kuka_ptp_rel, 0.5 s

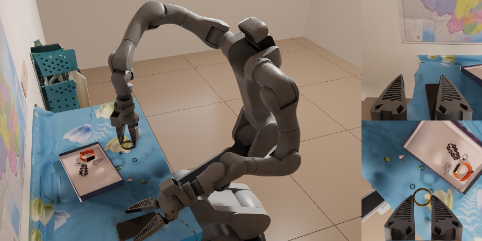R joints 47 -27 -133 -94 118 -60 -3, 336 -146 67, 2 1 -100, 76 -65 1, 61. L joints 91 5 -17 -136 -7 48 -12, 423 336 95, 93 0 -38, 0 -100 0, 119. Base. Camera 525 1131 1060, -27 -78 -56, -95 33 0

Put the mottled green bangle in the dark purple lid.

R: PTP_REL {A1 -1.25, A2 3.60, A3 0.14, A4 4.83, A5 -0.51, A6 0.40, A7 2.14}
R: GRIP(55.1)
